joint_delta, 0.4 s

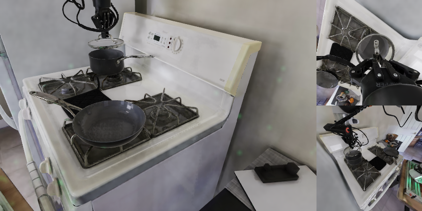R joints 12 38 20 -64 -13 100 105, 666 311 212, -1 0 -100, 96 27 -1, 16. Camera 76 -465 423, 68 52 -52, 63 -78 4

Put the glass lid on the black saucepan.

R493505498454507550500484
